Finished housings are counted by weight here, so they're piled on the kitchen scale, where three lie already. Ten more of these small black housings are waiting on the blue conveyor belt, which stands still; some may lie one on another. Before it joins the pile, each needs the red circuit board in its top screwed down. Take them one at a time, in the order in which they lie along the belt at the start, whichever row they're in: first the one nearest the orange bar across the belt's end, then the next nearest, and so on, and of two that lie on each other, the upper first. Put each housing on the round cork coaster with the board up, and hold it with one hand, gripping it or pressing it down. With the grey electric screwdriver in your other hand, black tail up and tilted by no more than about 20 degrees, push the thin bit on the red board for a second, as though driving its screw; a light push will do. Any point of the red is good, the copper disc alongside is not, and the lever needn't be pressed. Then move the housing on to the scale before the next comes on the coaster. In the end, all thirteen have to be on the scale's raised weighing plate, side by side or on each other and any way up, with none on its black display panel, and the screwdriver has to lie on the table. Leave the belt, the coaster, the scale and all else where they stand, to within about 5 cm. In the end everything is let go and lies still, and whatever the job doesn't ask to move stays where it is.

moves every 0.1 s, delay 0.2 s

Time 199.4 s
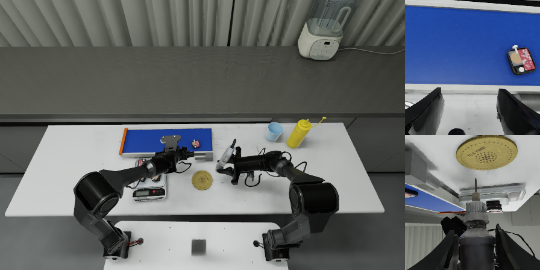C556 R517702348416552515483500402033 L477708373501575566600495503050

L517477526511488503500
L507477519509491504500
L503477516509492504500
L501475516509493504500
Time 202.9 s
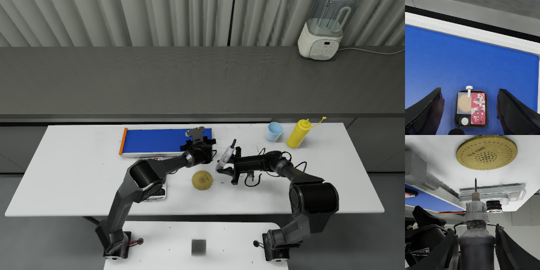C556 R517702348416552515483500402033 L493716388479569570596503526050

L502515501499499502500
L502510501
L502507501
L501507500499499500475
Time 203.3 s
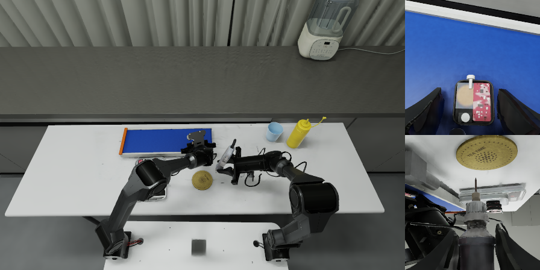C556 R517702348416552515483500402033 L493720388478569569596505526050

L501506500499499500475
L500506499499499500486
L500506499499499500489
L499506499499499500489
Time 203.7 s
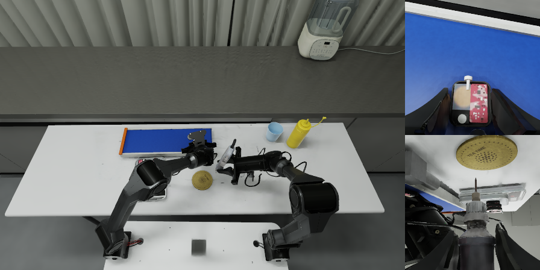C556 R517702348416552515483500402033 L493720389478569569596505526036

L499505499499500501489
L499497499500500499490
L500489499501500498490
L500479499503500497490
L500470499504500495490
L500472499504500495490
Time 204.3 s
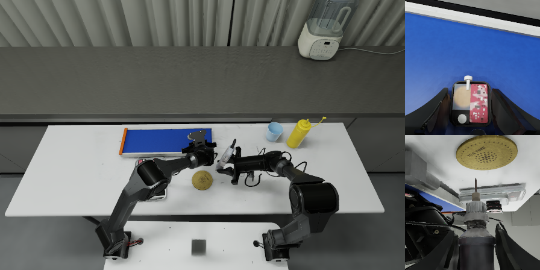C556 R517702348416552515483500402033 L493720389477569569596505527036

L501477500503500496490
L500484500502500497490
L500487500
L500487500
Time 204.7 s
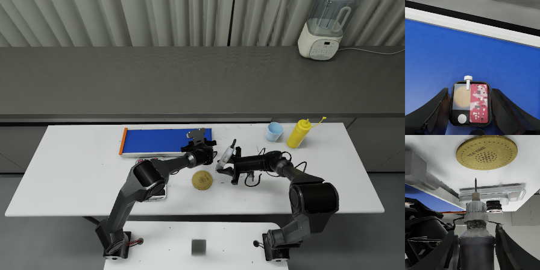C556 R517702348416552515483500402033 L493716388479568570596502527036

L500487501
L501489501
L500494501
L500497501
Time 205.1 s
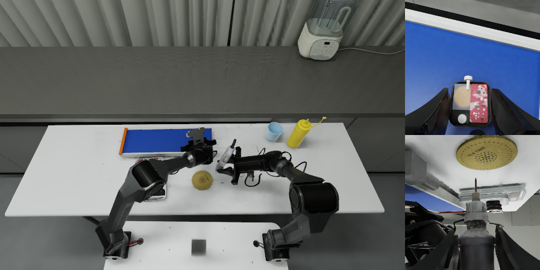C556 R517702348416552515483500402033 L493713388480568571596500527036

hold
hold
hold
L502501492498507501490
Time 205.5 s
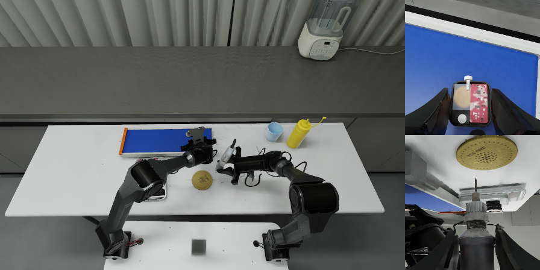C556 R517702348416552515483500402033 L493713388480568571596500527036

L505502484497514501490
L507503478495520501490
L510503477495523501490
L512502476495526501490
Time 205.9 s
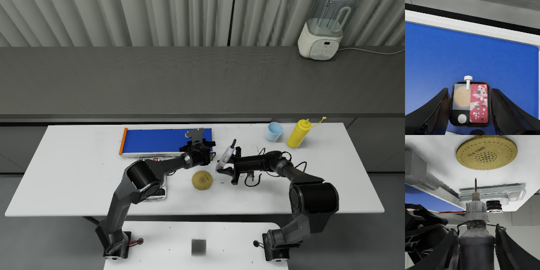C556 R517702348416552515483500402033 L493713384487570570599502517036

L512503476495527501490
L512504476495527500490
L512505476495527499490
L512507476495526498490
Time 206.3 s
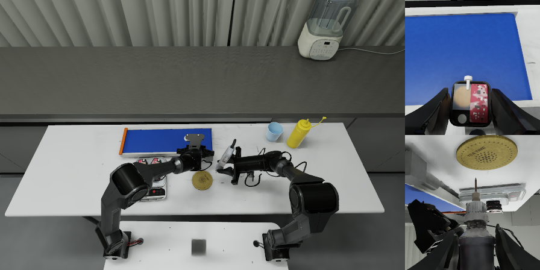C556 R517702348416552515483500402033 L495713376505574567599504488036

L511508475495525497490
L512509475496525496490
L513509475497525496490
L514510475499525496490
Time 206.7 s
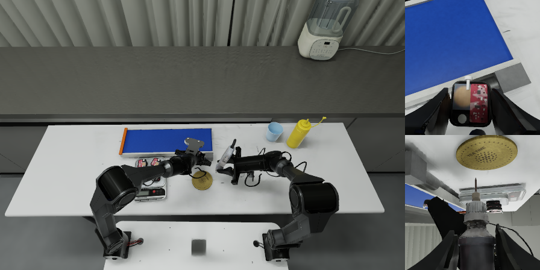C556 R517702348416552515483500402033 L496714368522577560592505460036

L515511476500525495490
R496502500500498500490 L516512476501525493490
R492504500499497500490 L516513477502526491490
R486508499499494500490 L516513477503525491490
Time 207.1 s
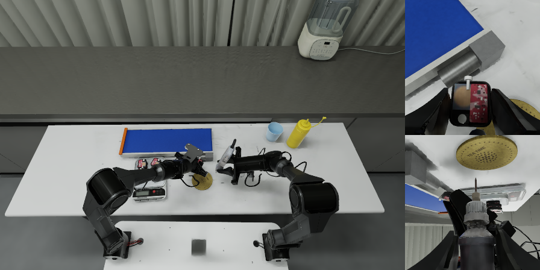C556 R517702348416552515483500402033 L496717360537577552577505437036

R482512498498492500490 L516512479504523490490
R486510498498494500490 L515506487503514490490
R488508498498495500490 L515505490503511489490
R489506498498495500490 L515506490503509490490
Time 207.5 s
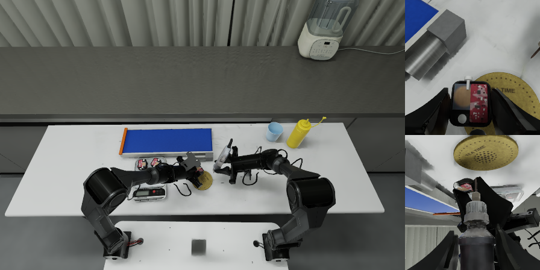C556 R513704348415552509488499401033 L497721353552574542556508418036

R490506498498495500490 L514508491503509490490
R492505497499496500490 L513507494501505490490
R494505496499496500490 L512505496499502491490
R494504496499496500490 L512504497497499492490
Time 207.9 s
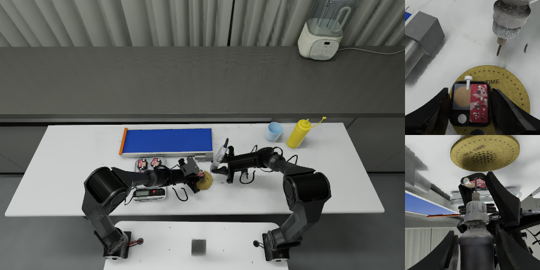C556 R511705349415552507491498400033 L499723349559571539545511411036

R494504496499496500490 L512505497496499492490
R494503496499497500490 L512506496496498492490
R495503495499497500490 L512507494495499493490
R496503496499497500490 L512504496496499492490
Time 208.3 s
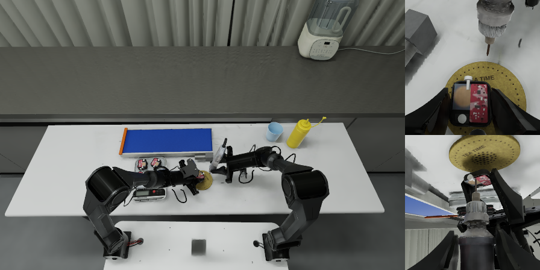C556 R510706349415552505493498400033 L498725348559571537544511411036

R497503496 L512502498496498492490
R497502496 L512502499496497492490
R497502496 L512502499497497492490
R497502496 L512502499497497492490
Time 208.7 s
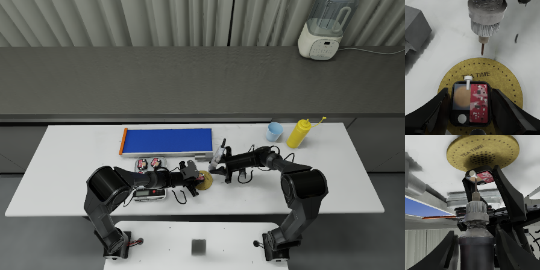C556 R509706348415552504494498400033 L499725347559572537542511410036

R498501497 L511501500497497492490
R499501498 L510499501497498492490
L508497501499499494490
L506497501499499496490
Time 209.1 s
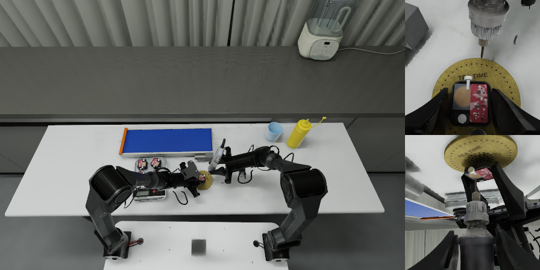C556 R509707348415552503495497400033 L500727346561571536544507411036

L503497501
L502498501
L502498501
L502498501
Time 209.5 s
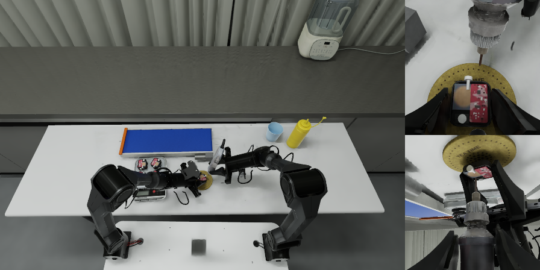C556 R509707348415552502495497400033 L501726346563569536546505411036

L501499501
hold
hold
hold
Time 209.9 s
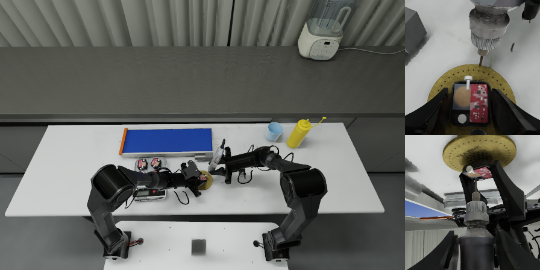C556 R509707348415552502495497400033 L501726347563569536546504411036

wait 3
R494502497499498500490 L500503500
R489505494499496500490 L500506500499501501490
R487509495498495500490 L500508499
R490511497497496500490 L499507499
R493509499497498500490 L499505499499500501490
R496508500497499499490 L498504500
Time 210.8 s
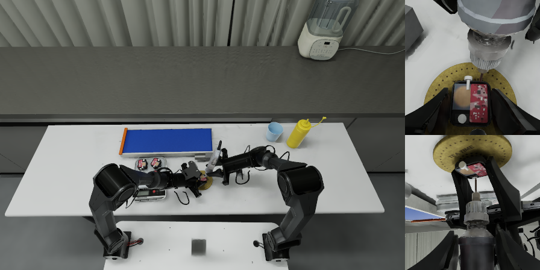C556 R505710346415553496501495400033 L502728346563570534545504411036

R498507501 L498503500
R499506502498501500490 L498503500
R500507502497501499490 L498502500
R499507502 L498502500
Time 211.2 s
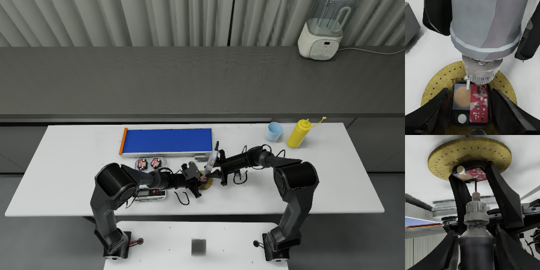C556 R504712346416553494502492400033 L502729346563570534545503411036

R499505502 L498502500
R500505502 L498502500
R501504502 L498502500
R501504501 L498502500
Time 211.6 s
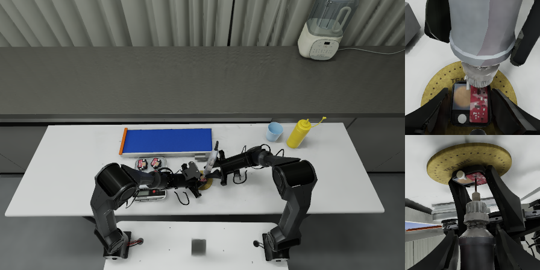C556 R504713346415553493502490400033 L502729346562570534545504411036

R501504501 L499502499
R501504501 L499502499
R501504501 L499501499
R501504501 L499501499
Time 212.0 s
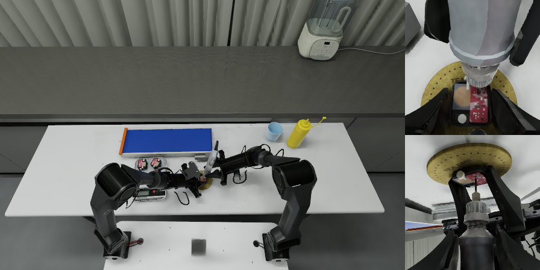C556 R504713346415553493502490400033 L501729346562570534545504411036

R501504501 L499502499
R501503501 L499501499
R501503500
R501503500
R501503500
R501503500
R501503500
R501503500
R501502500
R501502500
R501502500
R501502500
R501502500
R501502500
R501502500
R501502500
R501503500499500499490
R500505501
R500505501
R500504501
R500504501
R500504501
R501504501
R501504501
R500504501
R500504501
R501504501
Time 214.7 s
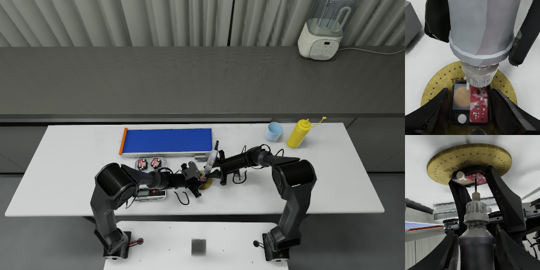C556 R504713346415553494501490401033 L501729346562570534545504411036

R501504501
R501504501
R500504500
R500504500
R501504501
R501504501
R501504501
R500504500
R500504501
R501504501
R501489498503500500490
R502475496508500502490
R509465498508502502490 L500494500501500499490
R514455499506504503490 L500488500502500499490
R515455502503503505490 L495476501505499497490
R515462502501501506490 L491464503507498495490
R515471502502497504490 L487464506508497495490
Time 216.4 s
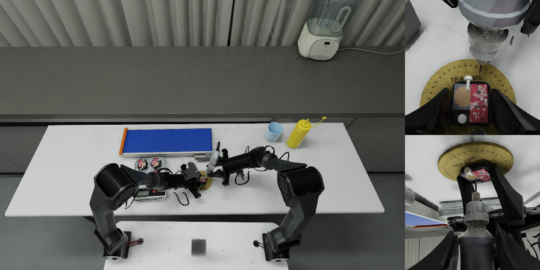C556 R508708347417556502496498400033 L500728345562571534546502411036

R514473504504495503490 L484471508506496496490
R513474508509492500490 L481479508504494498490
R512475511512490498490 L480482508503493499490
R511478512515487495490 L480483508503492499490
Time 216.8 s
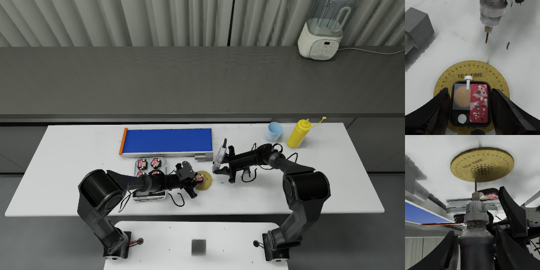C556 R514706349419559502497500400033 L495721344563567539549504413036

R511480513517486493490 L479483508503492498490
R511483514517485491490 L479483509503491498490
R511485515517485490490 L479483509503491498490
R510488516517486490490 L479484509503491499490
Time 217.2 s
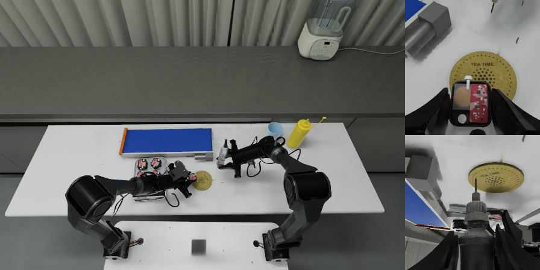C556 R519705354426568502512516402033 L488718344560567544555505417036

R509489517517486490490 L479484508502491499490
R508490518518487489490 L478485508502491499490
R509490520519487489490 L478485508502491498490
R509490522520488488490 L478486507502492499490
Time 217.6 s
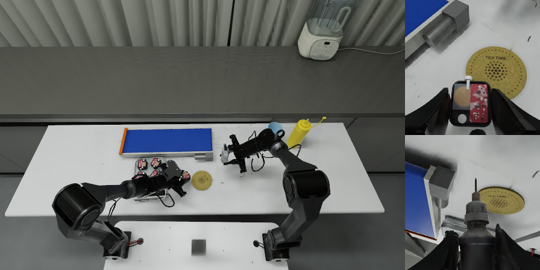C556 R524706359436577502531528409033 L481714344556567549563505422036

R510491524520488488490 L479486507502493500490
R510490525521489488490 L479486507502493500490
R510490527522489488490 L478487507502493500490
R511489528522489487490 L478488506502492500490
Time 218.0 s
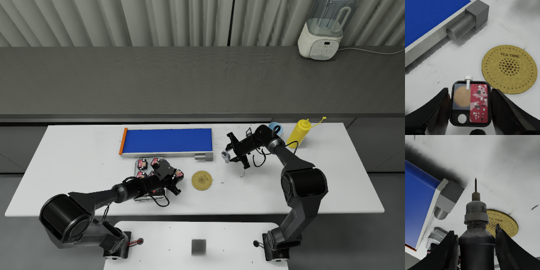C556 R527708363447585506550537421033 L474711344552566554569505428036

R511488529523489487490 L477489506502492501490
R512488530524489487490 L476490506502492501490
R512487531525489487490 L476490507501492501490
R512486532525489487490 L475492506501492501490
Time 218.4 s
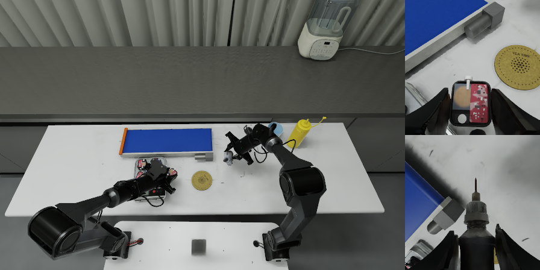C556 R531710368458590514566540437033 L468708344548565559575504434036

R513486532525490486490 L475493506501492502490
R513486533526490486490 L474498506501491502490
R514486533526490486490 L473501507501491502490
R514486534527490486490 L475507507501491502490
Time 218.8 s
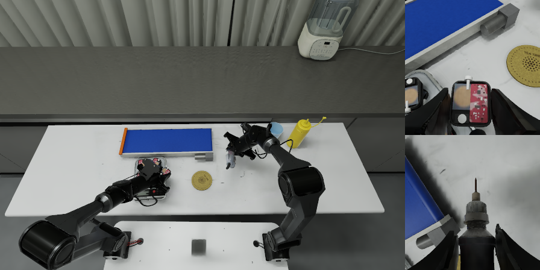C556 R534712374469592525581539456033 L461706344545565562579503439036

R514484535528490487490 L478511507501491502490
R514483536530490487490 L480512507500491502490
R513482537531490488490 L479512508498491503490
R512481538533490488490 L485509507498494502490
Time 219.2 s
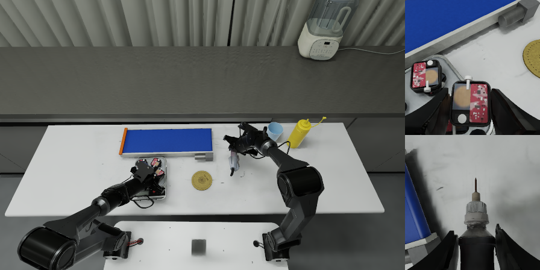C556 R538715379478590537591533474033 L454709344538565566585504447036

R511479539534489489490 L491506506498497502490
R510478540535489489490 L495503506
R509477540535489489490 L497502506
R509476540532489489490 L498502506
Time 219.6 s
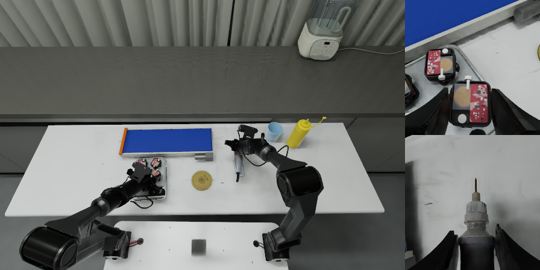C556 R542719383483583553597525492033 L451711344535566566587504450036

R508475539528488488490 L498501506
R506470535524491491490 L499499506
R505470533522491491490 L499497506
R504470532520492492490 L500498504
